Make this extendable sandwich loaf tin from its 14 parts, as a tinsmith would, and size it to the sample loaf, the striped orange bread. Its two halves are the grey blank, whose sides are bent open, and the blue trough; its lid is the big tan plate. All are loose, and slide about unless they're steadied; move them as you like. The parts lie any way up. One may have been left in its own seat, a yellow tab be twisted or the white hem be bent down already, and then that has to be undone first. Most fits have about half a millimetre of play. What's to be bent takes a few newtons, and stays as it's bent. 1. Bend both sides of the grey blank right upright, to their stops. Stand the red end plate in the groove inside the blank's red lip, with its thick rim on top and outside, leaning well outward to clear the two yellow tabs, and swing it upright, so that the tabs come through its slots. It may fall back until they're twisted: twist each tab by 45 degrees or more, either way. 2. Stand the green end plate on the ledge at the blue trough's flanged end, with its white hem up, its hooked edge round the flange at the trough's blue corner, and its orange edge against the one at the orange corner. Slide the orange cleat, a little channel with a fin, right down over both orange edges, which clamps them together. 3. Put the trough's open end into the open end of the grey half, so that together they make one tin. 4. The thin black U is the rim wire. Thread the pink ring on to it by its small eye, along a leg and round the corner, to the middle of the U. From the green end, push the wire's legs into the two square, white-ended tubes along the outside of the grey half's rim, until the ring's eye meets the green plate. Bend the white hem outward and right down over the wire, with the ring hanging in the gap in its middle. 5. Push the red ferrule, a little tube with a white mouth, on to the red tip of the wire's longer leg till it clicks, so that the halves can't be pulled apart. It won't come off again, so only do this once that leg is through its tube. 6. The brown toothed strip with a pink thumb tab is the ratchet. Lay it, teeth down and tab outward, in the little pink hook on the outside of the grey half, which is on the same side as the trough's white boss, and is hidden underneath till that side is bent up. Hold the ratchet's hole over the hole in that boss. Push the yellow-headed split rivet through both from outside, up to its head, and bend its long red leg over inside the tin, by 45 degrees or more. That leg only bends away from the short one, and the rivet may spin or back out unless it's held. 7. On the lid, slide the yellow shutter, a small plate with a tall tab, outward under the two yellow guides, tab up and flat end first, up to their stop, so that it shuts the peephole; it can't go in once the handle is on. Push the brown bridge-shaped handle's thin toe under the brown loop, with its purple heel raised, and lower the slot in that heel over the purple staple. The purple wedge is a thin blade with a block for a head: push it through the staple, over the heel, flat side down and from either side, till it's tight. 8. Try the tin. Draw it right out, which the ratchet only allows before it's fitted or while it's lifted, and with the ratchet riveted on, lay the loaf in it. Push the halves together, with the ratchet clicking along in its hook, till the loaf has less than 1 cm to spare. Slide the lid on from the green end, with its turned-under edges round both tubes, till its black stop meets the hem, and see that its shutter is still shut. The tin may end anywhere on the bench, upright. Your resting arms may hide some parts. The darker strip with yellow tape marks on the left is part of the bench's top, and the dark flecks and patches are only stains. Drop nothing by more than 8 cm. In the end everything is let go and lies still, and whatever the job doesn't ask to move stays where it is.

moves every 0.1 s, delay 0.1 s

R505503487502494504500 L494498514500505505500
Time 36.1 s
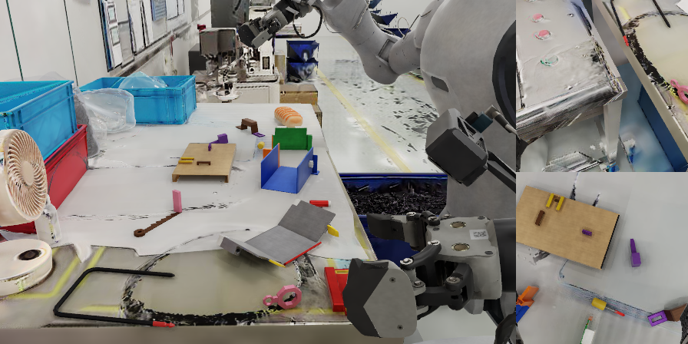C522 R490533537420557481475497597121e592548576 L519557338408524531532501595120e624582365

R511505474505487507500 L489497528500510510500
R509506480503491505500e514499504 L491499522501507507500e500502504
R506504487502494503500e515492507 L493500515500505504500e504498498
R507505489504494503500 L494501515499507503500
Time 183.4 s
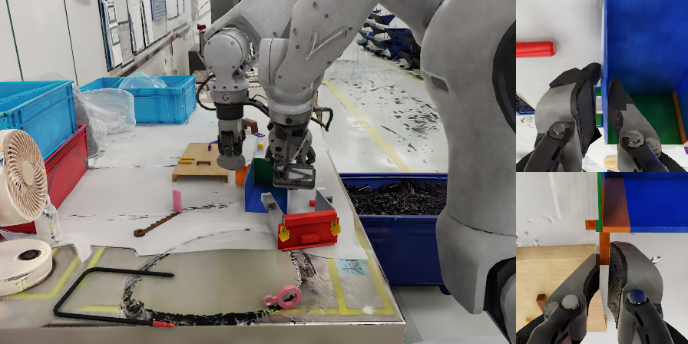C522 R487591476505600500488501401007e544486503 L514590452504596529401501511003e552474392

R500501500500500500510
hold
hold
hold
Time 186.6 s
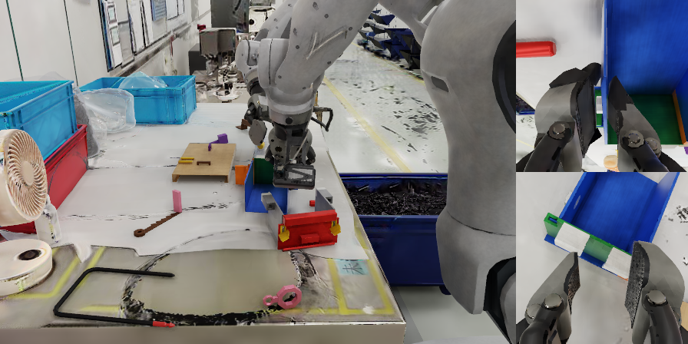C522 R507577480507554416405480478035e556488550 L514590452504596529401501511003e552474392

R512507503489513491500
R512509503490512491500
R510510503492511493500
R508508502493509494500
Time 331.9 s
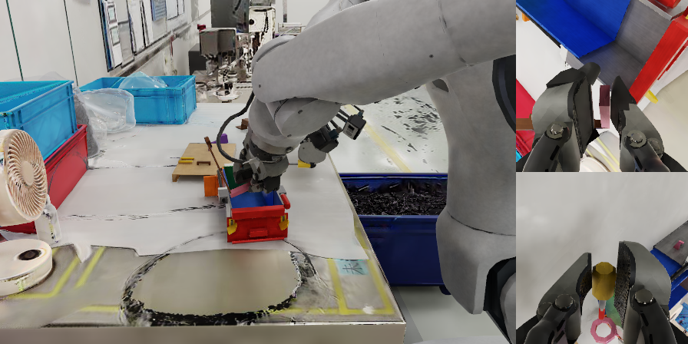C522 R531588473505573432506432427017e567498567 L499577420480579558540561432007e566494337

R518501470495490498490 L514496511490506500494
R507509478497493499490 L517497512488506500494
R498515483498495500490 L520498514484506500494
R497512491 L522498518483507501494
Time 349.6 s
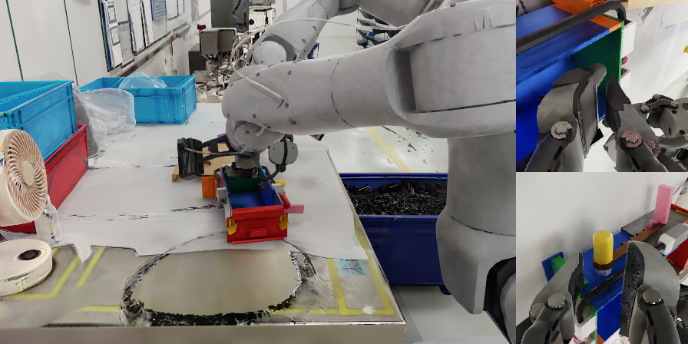C522 R513585465516570430516428432028e553499554 L491582459486567573486426566000e548517352

R500499502
hold
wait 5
R484488510507502501500
R469476519515504501500
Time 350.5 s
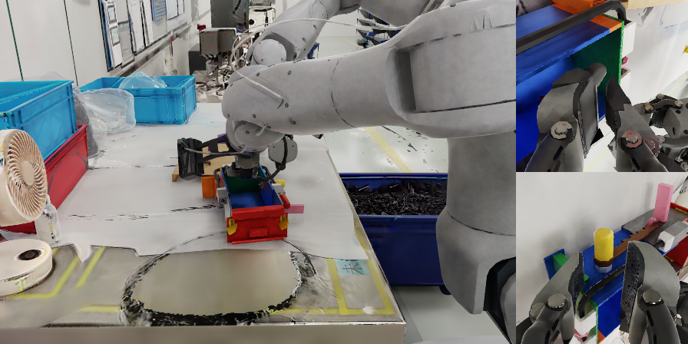C522 R512584468516573433515431429028e553496553 L491582458486567573486426566000e548517352

R461473518516505503500
R465480515514504504500
R474488512511503503500
R474492513512503502500
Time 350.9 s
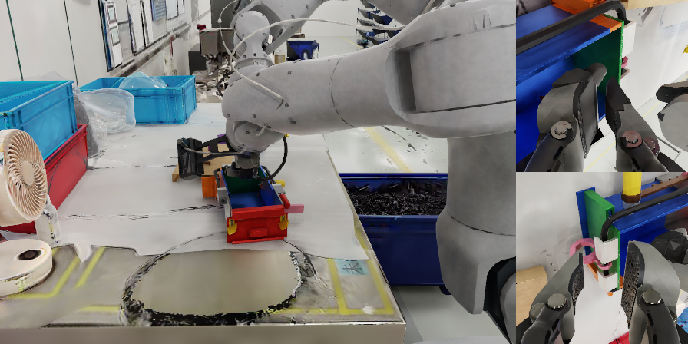C522 R499576475510585448511448416028e553489547 L491582458486567573486426566000e548517352

R471495516514503502500
R475495512511503502500
R475496513511503502496
R471498517514503502500
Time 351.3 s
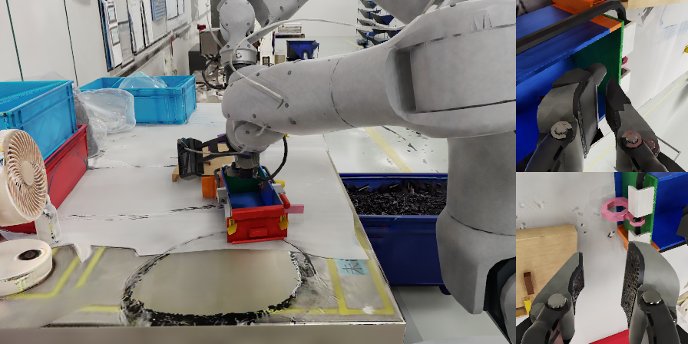C522 R489574482507593463507463407028e550486539 L491582458486567573486426566000e548517352

R475498513511503502500
R476502511511503501500
R475505514512503501500
R476505512511503501500
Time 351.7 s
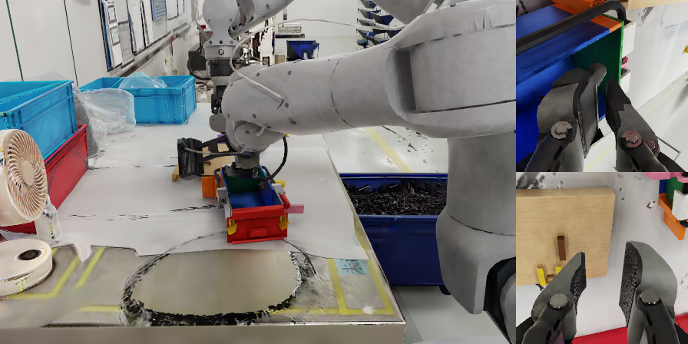C522 R479574488504598479503479402025e546487530 L491582458486567573486426566000e548517352

R482507509509502501500
R485508507508502501500
R489508505506501500500
R491507504504501500500
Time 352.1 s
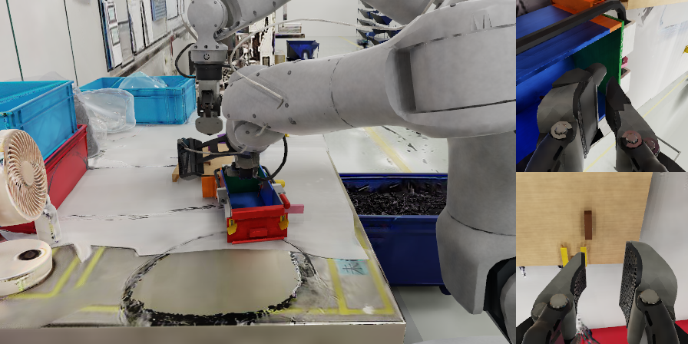C522 R473576492503599490500490400025e543490523 L491582458486567573486426566000e548517352

R492506503504501500500
R494505502503501500500
R495504501502500500500
R496504502502500500500
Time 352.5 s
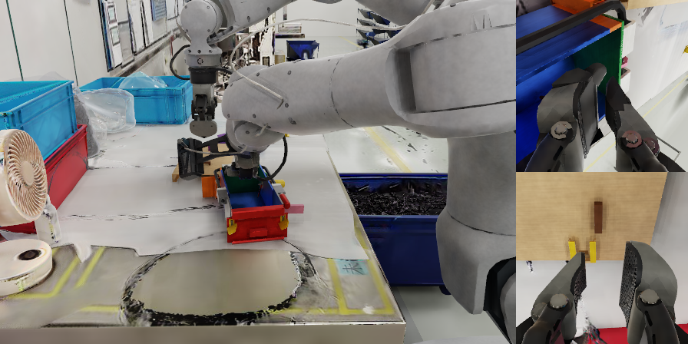C522 R470577494503600494498494400025e541492520 L491582458486567573486426566000e548517352

R495504502503500501500
R496504501
R497503500
R499502500
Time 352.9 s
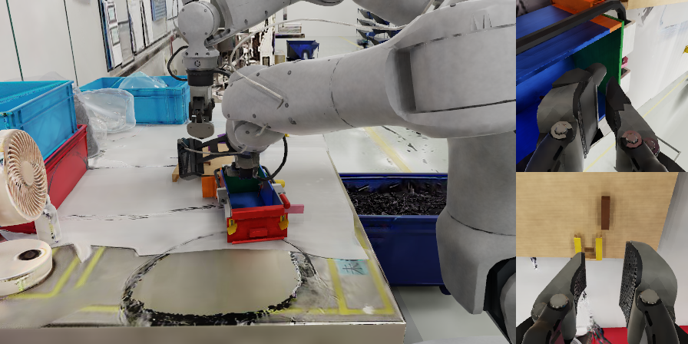C522 R468578495502600497498497400025e540494519 L491582458486567573486426566000e548517352

hold
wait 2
R500513499501500499500
R500523499
R501526499
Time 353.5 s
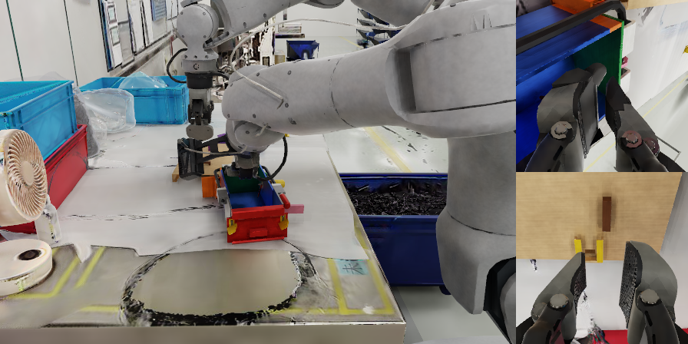C522 R468583495503600498498498400025e540496518 L491582458486567573486426566000e548517352

R501517499
R501513499
R500512499
R500512499
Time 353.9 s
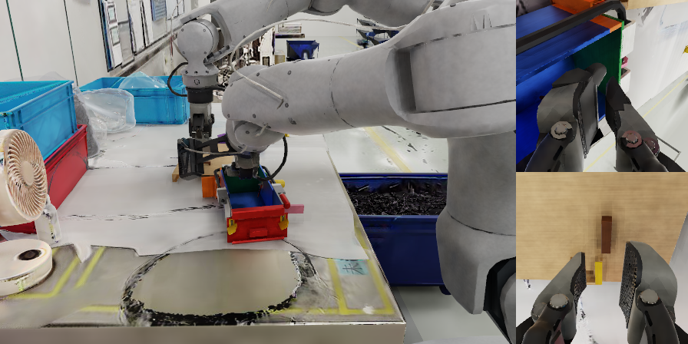C522 R468589495503600498498498400025e538499518 L491582458486567573486426566000e548517352

R500510499
R500508499
R500506499
R500506499
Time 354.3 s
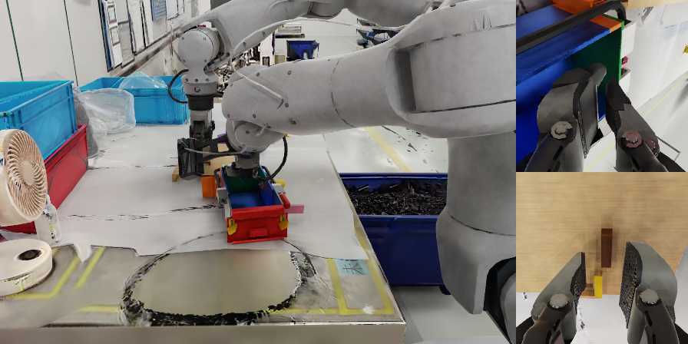C522 R469592495503600498498498400025e538501518 L491582458486567573486426566000e548517352

R500506499
R500506499
R500504499
R500502499500500500476
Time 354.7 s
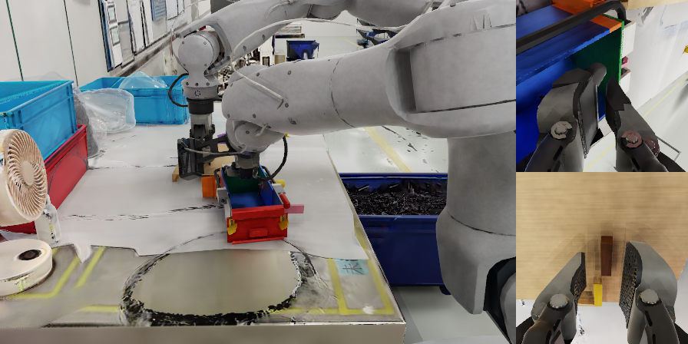C522 R469594495503600498498498400025e537502518 L491582458486567573486426566000e548517352

R500501499500500500476
R500500499500500500487
R500500499500500501494
R500500499500500501494
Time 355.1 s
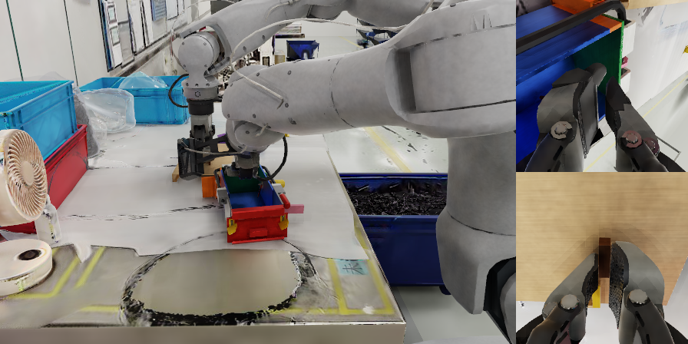C522 R469594494503600498498498400008e537502518 L491582458486567573486426566000e548517352

R500500499500500500494
hold
hold
hold
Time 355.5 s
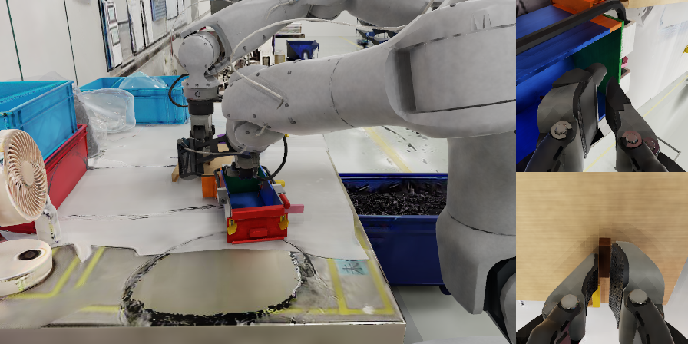C522 R468594494502600498498498400008e538501518 L491582458486567573486426566000e548517352

hold
R501486500
R502471501
R510461510500504501494
R520461518500508501494
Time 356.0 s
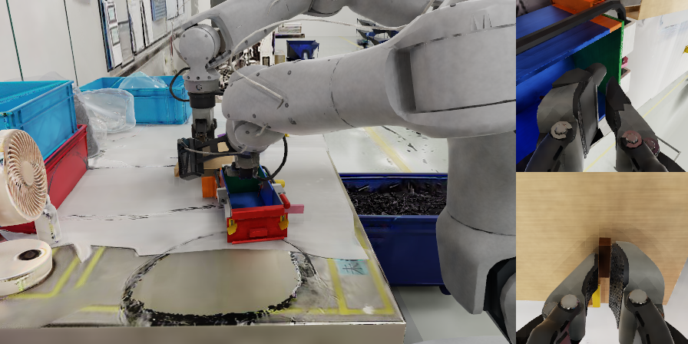C522 R471586495503600498496498400008e540496520 L491582458486567573486426566000e548517352

R527474522500509501494
R528486523500509501494
R530492523500509500494
R518494515499506500494
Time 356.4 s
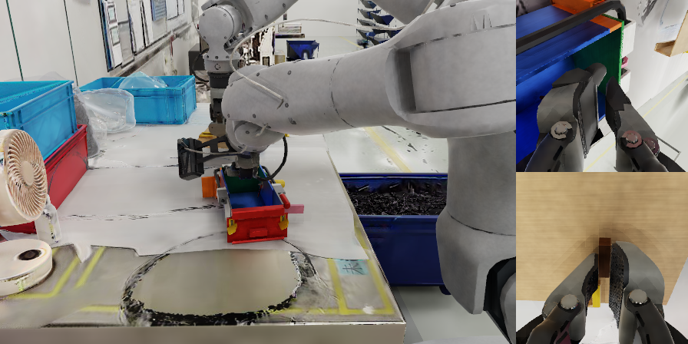C522 R483580503503600498484499401008e547485530 L491582458486567573486426566000e548517352

R518498514499506501494
R523503518500508501494
R531504521500509500494
R518501514500506500494
